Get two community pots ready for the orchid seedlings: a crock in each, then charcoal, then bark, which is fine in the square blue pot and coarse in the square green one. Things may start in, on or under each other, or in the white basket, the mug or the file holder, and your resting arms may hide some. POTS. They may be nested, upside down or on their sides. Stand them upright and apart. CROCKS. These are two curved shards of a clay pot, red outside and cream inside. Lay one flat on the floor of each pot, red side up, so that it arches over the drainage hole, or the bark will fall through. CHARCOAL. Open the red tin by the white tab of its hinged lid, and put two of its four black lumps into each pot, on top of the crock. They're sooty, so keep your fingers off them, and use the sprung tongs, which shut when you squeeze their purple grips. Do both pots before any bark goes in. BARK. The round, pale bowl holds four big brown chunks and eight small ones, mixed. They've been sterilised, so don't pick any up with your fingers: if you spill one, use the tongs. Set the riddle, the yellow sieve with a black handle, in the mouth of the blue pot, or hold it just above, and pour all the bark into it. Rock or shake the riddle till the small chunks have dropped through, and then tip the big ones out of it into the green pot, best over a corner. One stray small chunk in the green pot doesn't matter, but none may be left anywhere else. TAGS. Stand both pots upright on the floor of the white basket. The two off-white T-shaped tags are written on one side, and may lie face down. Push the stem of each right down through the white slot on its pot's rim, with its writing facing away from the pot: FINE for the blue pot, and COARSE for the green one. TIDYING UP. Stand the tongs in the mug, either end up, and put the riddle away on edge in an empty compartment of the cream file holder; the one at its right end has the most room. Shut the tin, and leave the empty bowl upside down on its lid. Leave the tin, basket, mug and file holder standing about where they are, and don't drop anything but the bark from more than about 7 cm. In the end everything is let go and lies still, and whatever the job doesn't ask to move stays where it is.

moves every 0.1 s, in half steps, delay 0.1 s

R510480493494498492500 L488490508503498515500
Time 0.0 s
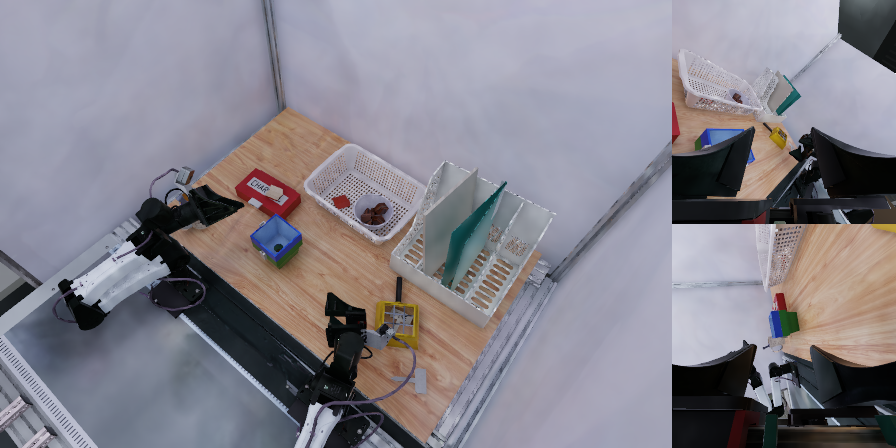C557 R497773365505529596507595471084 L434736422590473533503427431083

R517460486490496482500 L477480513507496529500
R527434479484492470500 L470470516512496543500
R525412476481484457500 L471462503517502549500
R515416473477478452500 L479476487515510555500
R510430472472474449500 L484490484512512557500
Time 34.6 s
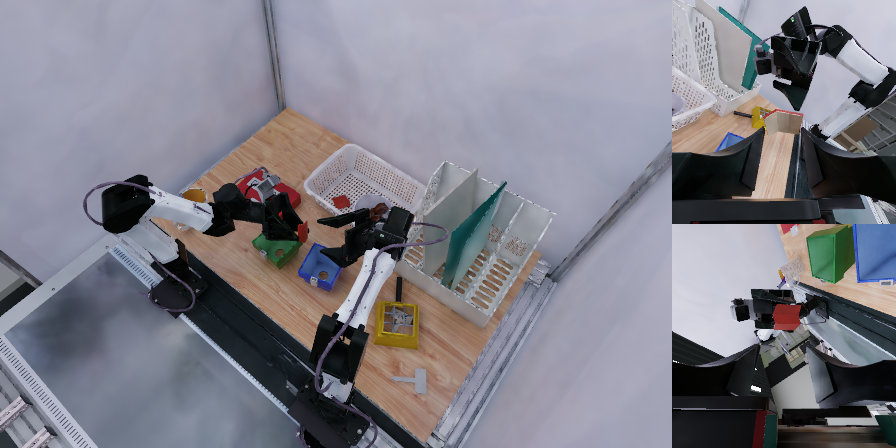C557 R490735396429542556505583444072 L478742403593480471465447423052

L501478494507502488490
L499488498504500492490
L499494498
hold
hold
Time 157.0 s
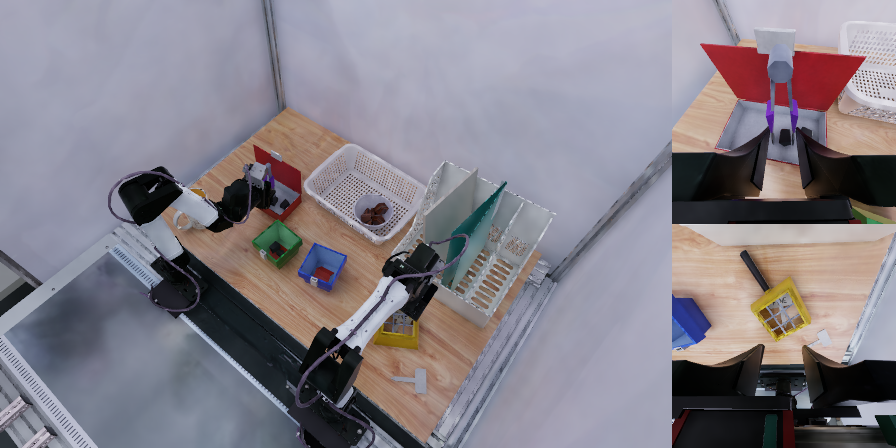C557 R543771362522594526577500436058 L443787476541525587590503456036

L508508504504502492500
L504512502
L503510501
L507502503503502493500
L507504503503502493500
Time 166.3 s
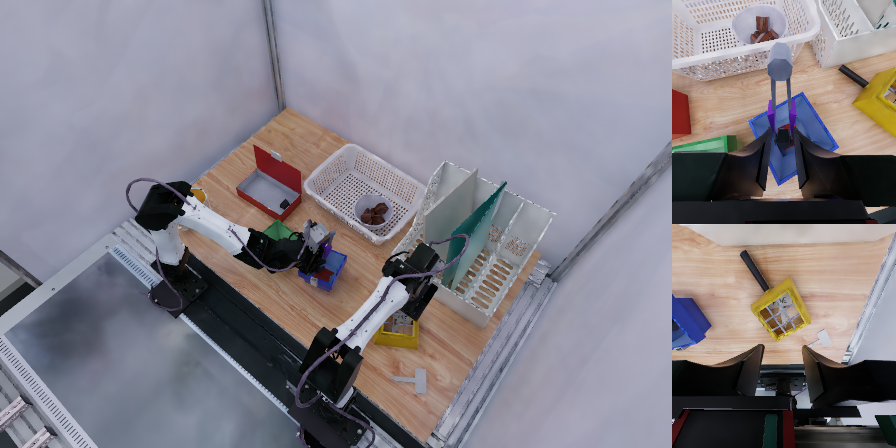C557 R543771362522594526577500436059 L488784409570549552559501419028

L502512499
L502504499
L504500499
hold
hold
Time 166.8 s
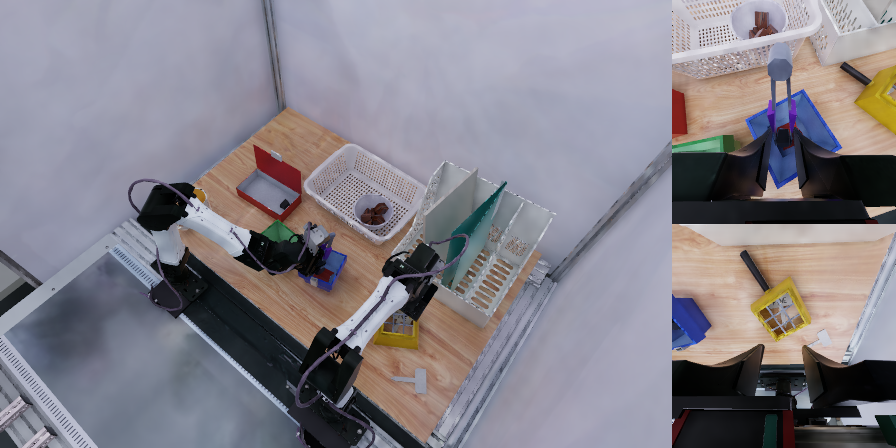C557 R543771362522594526577500436059 L488786409570549552559501419028

hold
hold
hold
hold
L500500500500500500514
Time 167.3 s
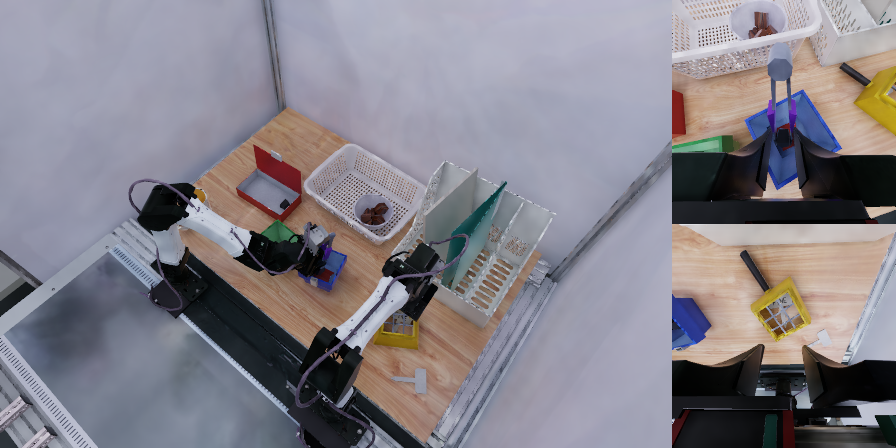C557 R543771362522594526577500436059 L489787409571548552559501419028

L500500500500500500507
hold
L499500498500500500495
hold
hold
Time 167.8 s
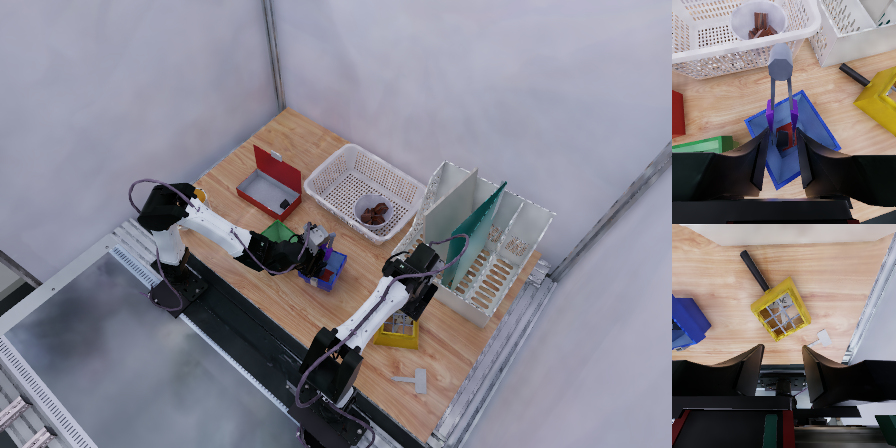C557 R543771362522594526577500436059 L489786409571548552559500419036

hold
L501478502
L502458503
L506428505
L513394508
L518356512500500493500
L513338520500498493500
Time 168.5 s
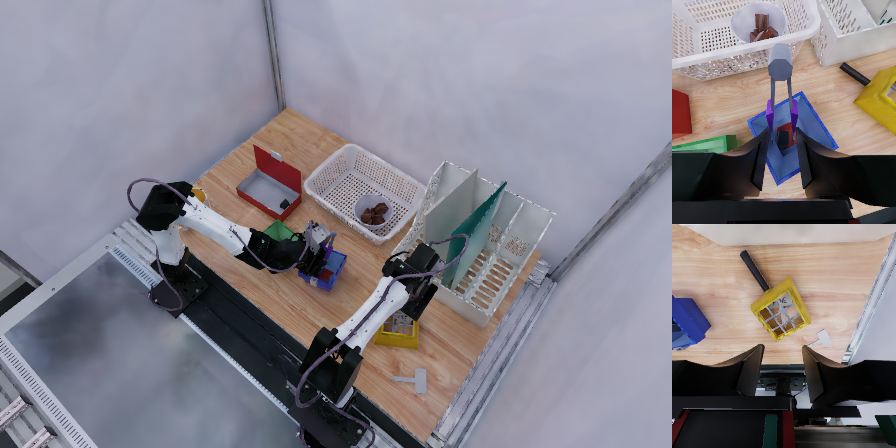C557 R543771362522594526577500436059 L489782409570549552559502419036

L487354552502494496500
L462380584504488499500
L444420606507486503500
L442442603507488503500
L449456588506494501500
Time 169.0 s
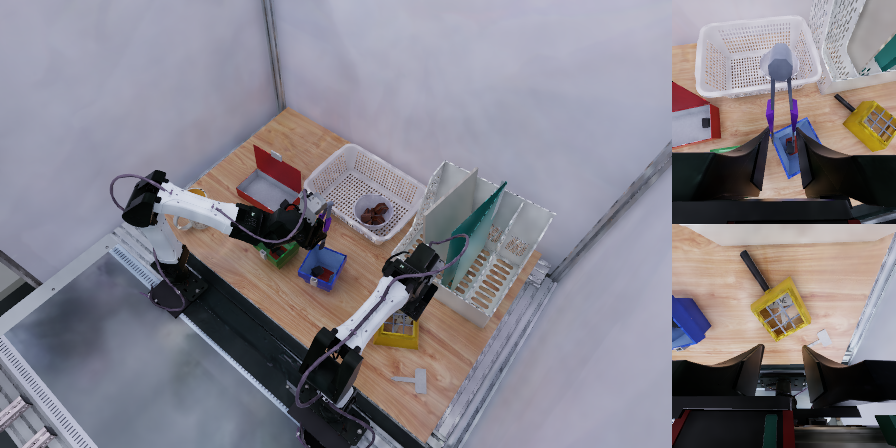C557 R543771362522594526577500436059 L488760420568544558565499424036

L449476578504498502500
L449488578504500502500
L452488576503500501500
L457482575504500495500
L461478575504502492500
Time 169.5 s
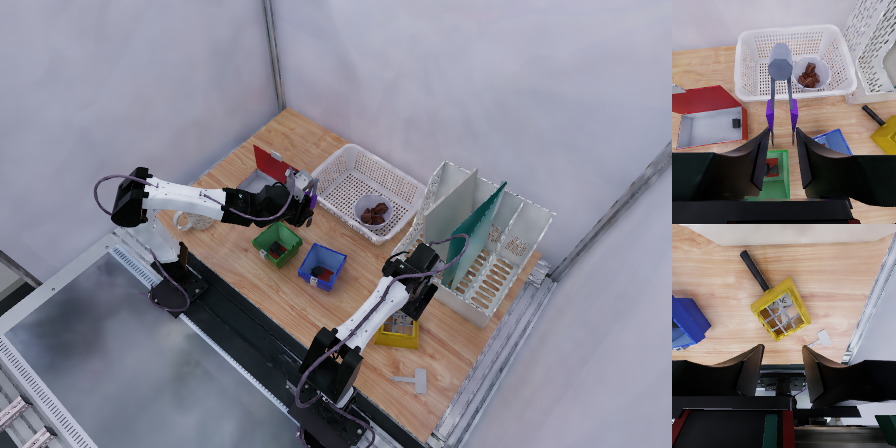C557 R543771362522594526577500436059 L477759438561544565572502431036

L463478574504502492500
L464482575506502491500
L466484574505502489500
L466488571505502489500
L467490573507502488500
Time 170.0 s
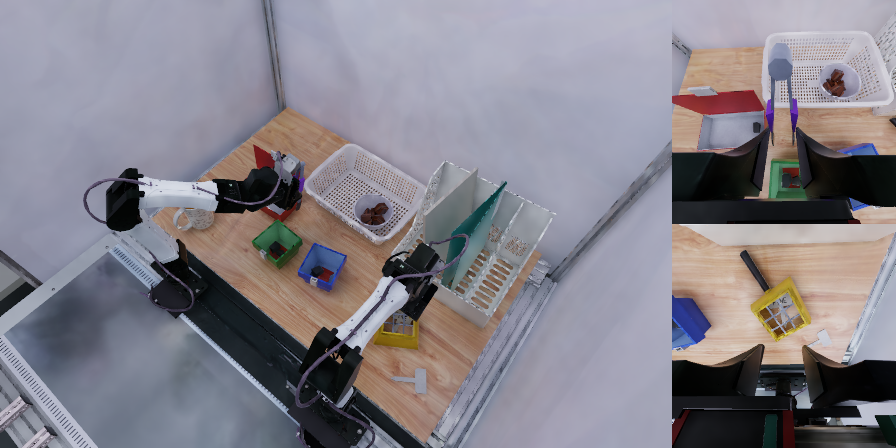C557 R543771362522594526577500436059 L468761454557543570577503436036

L469490572508504487500
L471494571509504489500
L474502566509504489500
L482506556511504488500
L488512547509504489500
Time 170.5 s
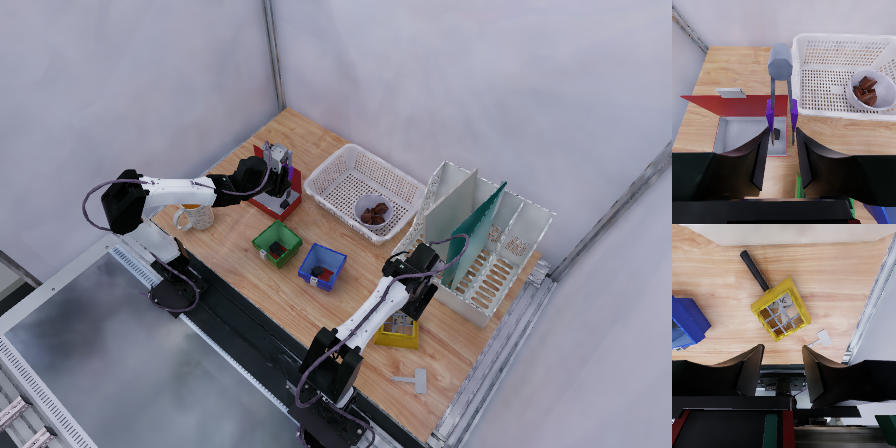C557 R543771362522594526577500436059 L458766469553541575581502442036

L494514538508504490500
L504514527506506491500
L507512514507508493500
L510508508507508493500
L511506505507508493500
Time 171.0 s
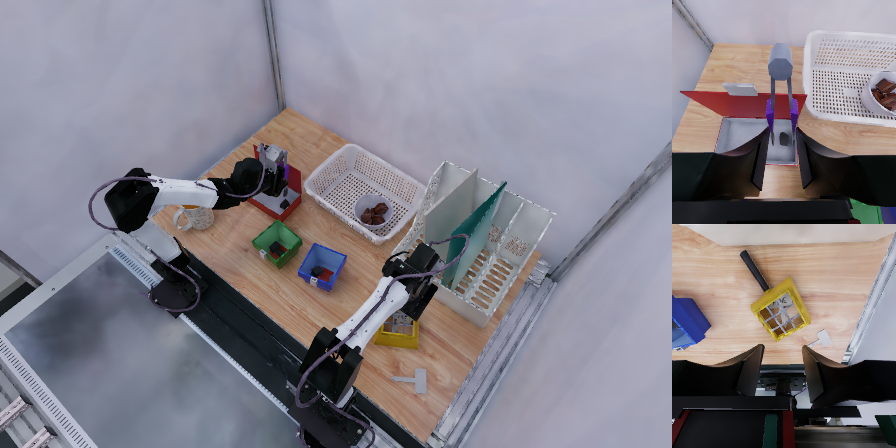C557 R543771362522594526577500436059 L455773474551539577583501444036

L510502508505508494500
L510500508505508494500
L509502506504506495500
L506504505505506497500
L506502505505506497500
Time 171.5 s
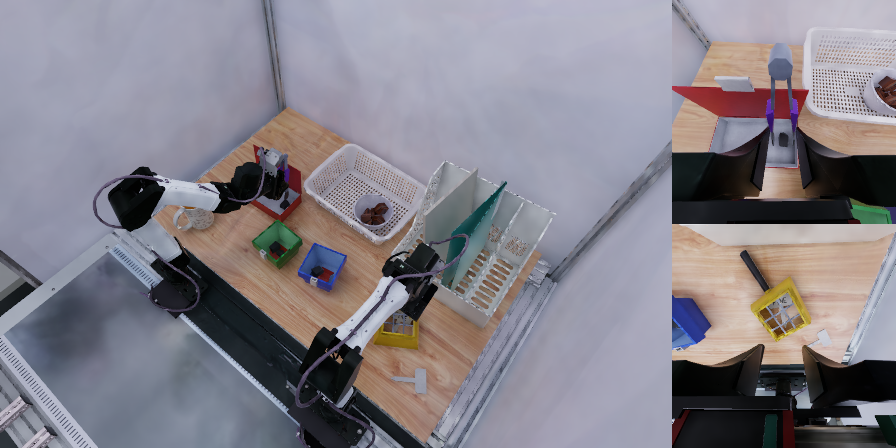C557 R543771362522594526577500436059 L455777474552537577583501443036

L508496504505506497500
L508490504505506497500
L509486506505506497500
L506488505503506498500
L506490505503506498500
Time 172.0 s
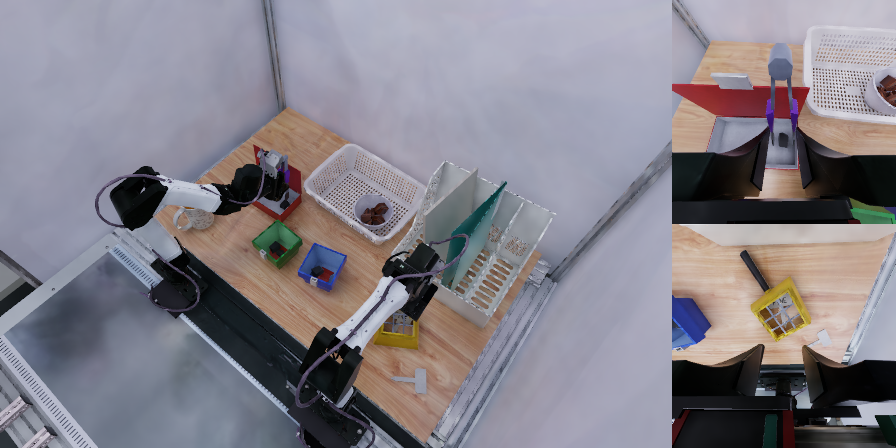C557 R543771362522594526577500436059 L455778474552537577582501443036

L505492504503506498500
L505492504
L504496502
hold
hold
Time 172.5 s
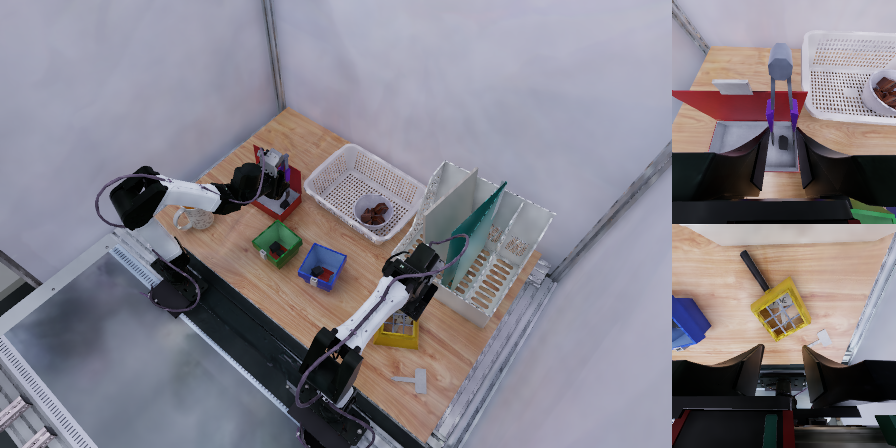C557 R543771362522594526577500436059 L456776475555535576581501442036

hold
hold
L499516498
L499532498
L498546497
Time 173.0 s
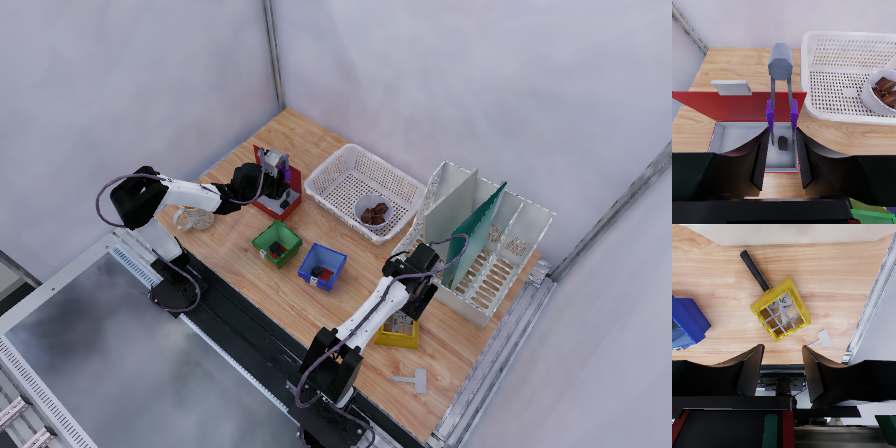C557 R543771362522594526577500436059 L456777475555534576581501441036

L498550497
L500528500
L504516502
L506510501503500493500
L503514501
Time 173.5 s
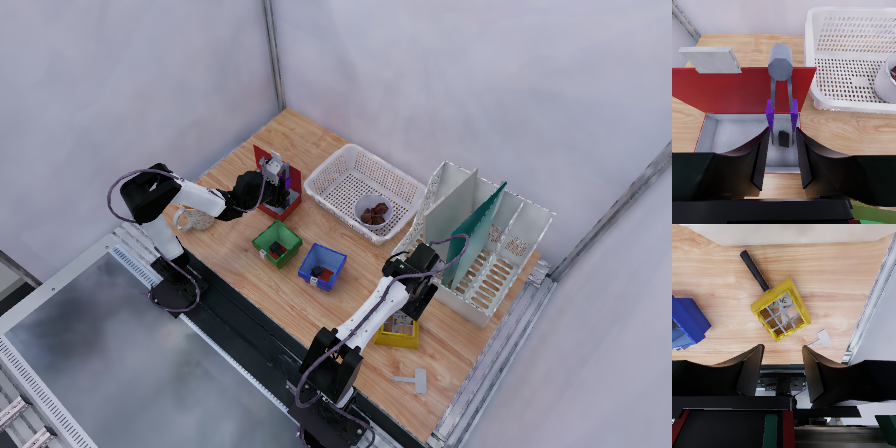C557 R543771362522594526577500436059 L456786474554537576581501441036

L502518499
L502514499
L502512499
L502512499
L500514500
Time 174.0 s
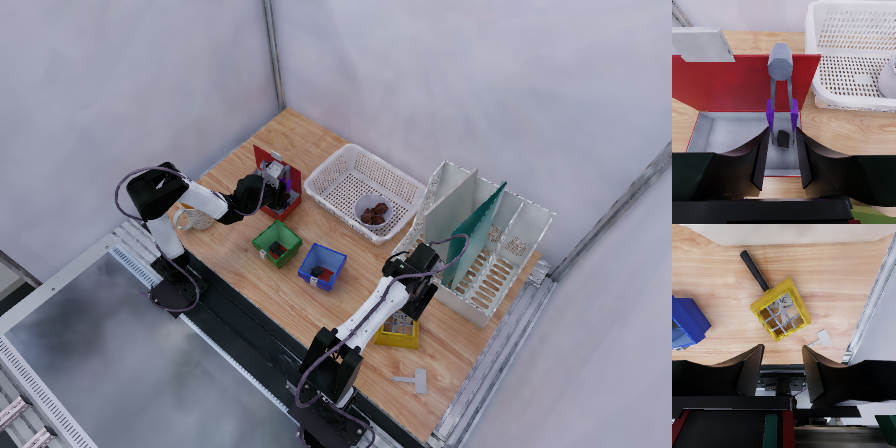C557 R543771362522594526577500436059 L456790474555536576581501441036

L502510499
L502504499
hold
hold
hold
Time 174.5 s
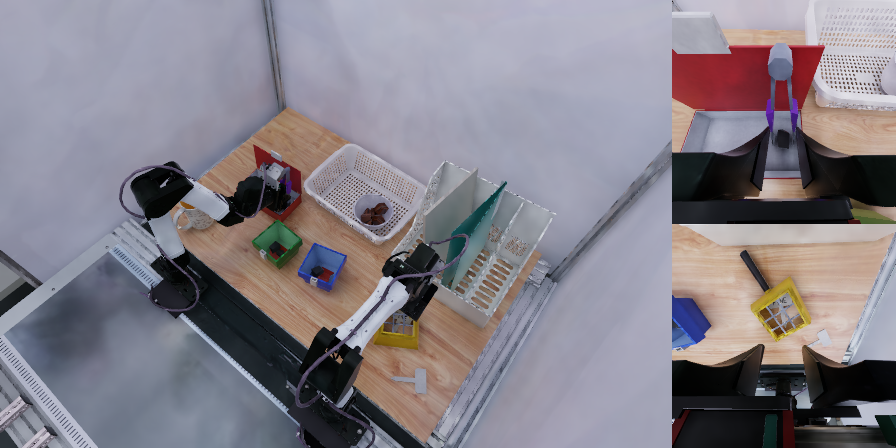C557 R543771362522594526577500436059 L456792474555535576581501441036

hold
hold
hold
hold
L500500500500500500484
L500500500500500500484
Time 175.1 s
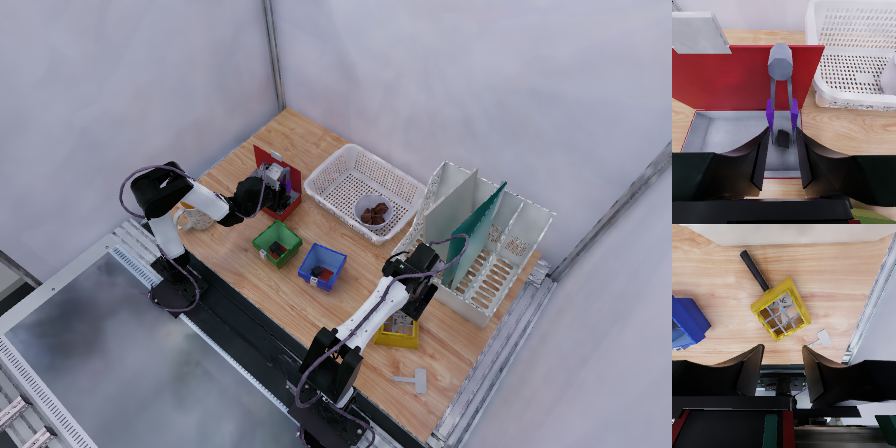C557 R543771362522594526577500436059 L456792474555535576581501441034

L500500500500500500488
L502500499500500500490
L500500500500500500490
L500500500500500500490
L499476503
L501452502
L503420505
L507386507
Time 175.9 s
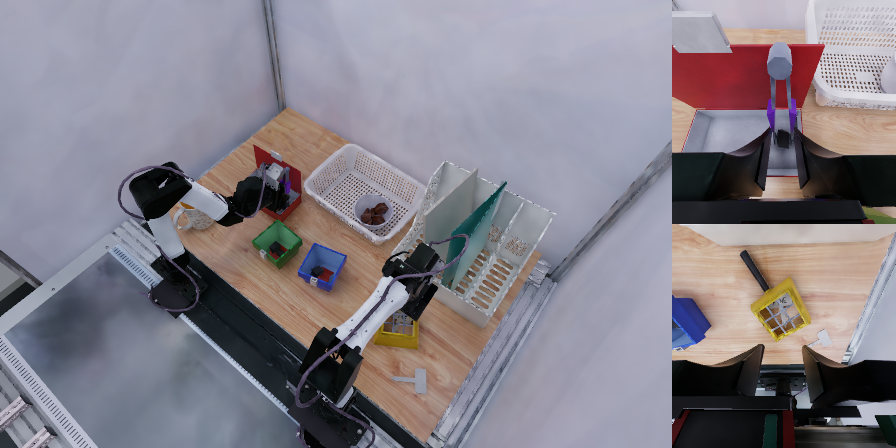C557 R543771362522594526577500436059 L455791474555536575581501441030

L508364487502514496490
L498366458500528500490
L492402428498536504490
L493430415497538509490
L501452410496538512490
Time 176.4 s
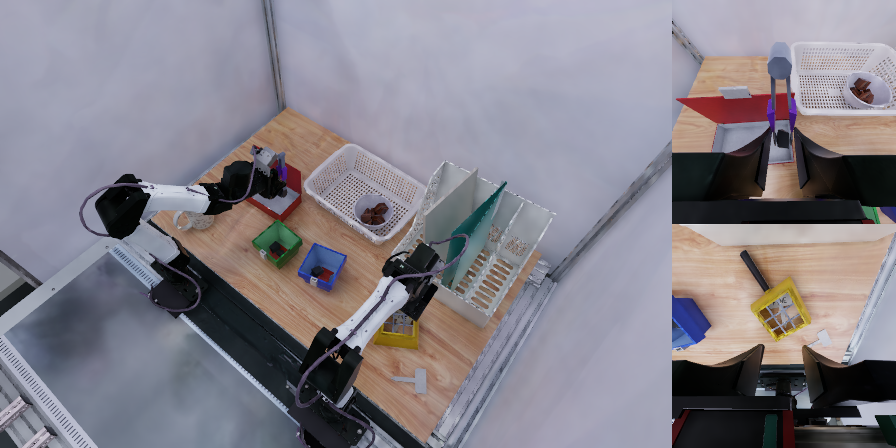C557 R543771362522594526577500436059 L455768469564531571575498434030

L505472429496532512490
L513468423500532510490
L518460423502532506490
L523450409502536503490
L519448429503530501490
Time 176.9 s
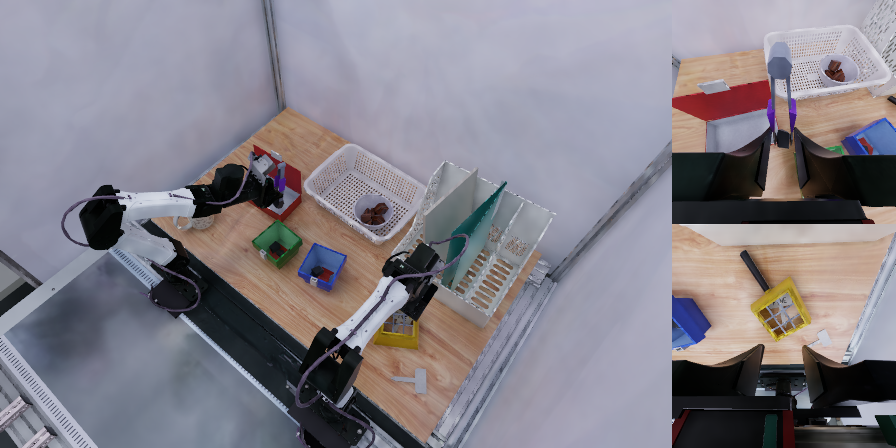C557 R543771362522594526577500436059 L456765455574536557562499421030

L523448431504528499490
L527452429504528499490
L534454412504534502490
L526452432504526499490
L531450435506526498490
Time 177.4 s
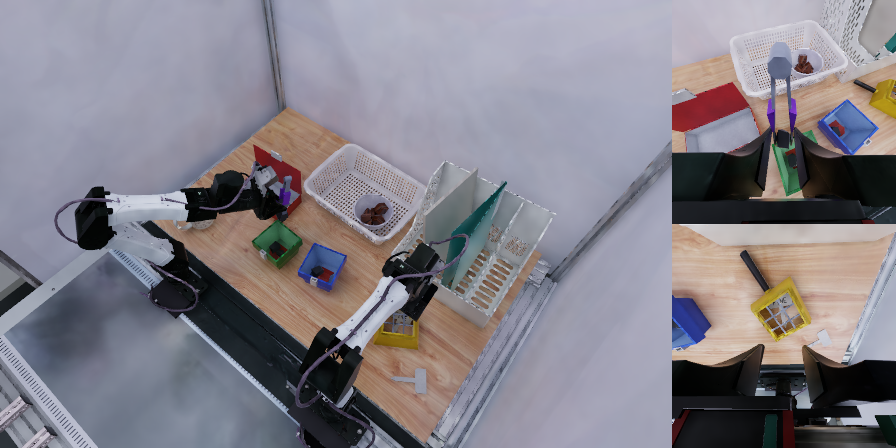C557 R543771362522594526577500436059 L461761440583537542546499411030

L535452435505526497490
L545452421505532497490
L539458437505526497490
L544464441504526499490
L549470440504526499490
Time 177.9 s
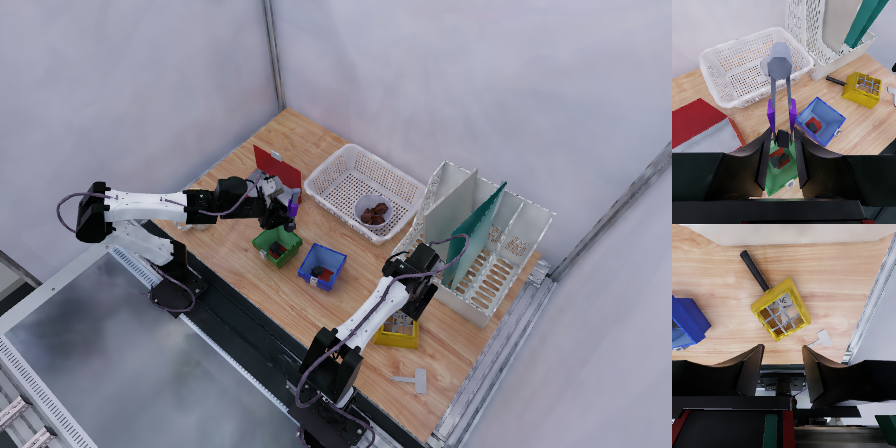C557 R543771362522594526577500436059 L467757427589536529531499405030

L563466428504532499490
L552466441505528497490
L557464445504528495490
L562462446504528492490
L579460434505534489490
